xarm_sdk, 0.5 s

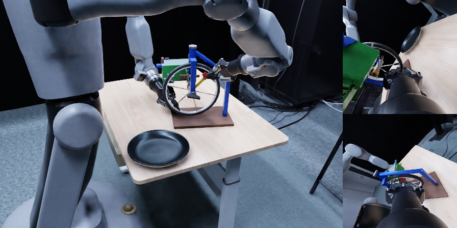R 491 10 199, -30 81 -50, 67 -19 -72, 9. L 393 65 46, 15 -95 -28, -52 16 -84, 14. Camera -24 -905 628, 33 81 -49, 93 -38 -1
right.set_servo_cartesian([490.8, 10.0, 198.8, -124.5, -29.1, 38.9])
right.set_gripper_position(79)
left.set_servo_cartesian([393.3, 64.8, 45.6, -108.2, -27.8, -162.3])
left.set_gripper_position(120)

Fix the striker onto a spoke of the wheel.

right.set_servo_cartesian([497.1, 7.0, 191.1, -124.8, -29.2, 39.0])
right.set_gripper_position(0)
left.set_servo_cartesian([393.1, 64.8, 45.6, -108.2, -27.8, -162.3])
left.set_gripper_position(0)
